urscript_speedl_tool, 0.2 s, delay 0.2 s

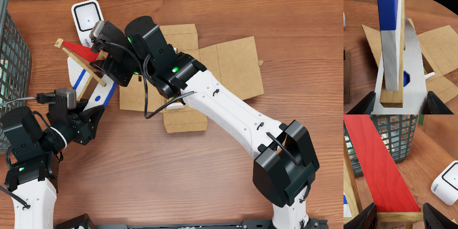R -169 658 366, -83 45 33, 38 1 93, 42. L -192 720 263, 51 42 75, 85 -39 -36, 44. Camera 901, 0 95 32, 100 0 0

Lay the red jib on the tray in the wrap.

speedl(in_tool([-0.002, -0.001, -0.001, 0.00, 0.00, 0.00]), a=5) # right
rq_move(157) # right
speedl(in_tool([0.000, 0.000, 0.000, 0.00, 0.00, 0.00]), a=5) # left
rq_move(178) # left
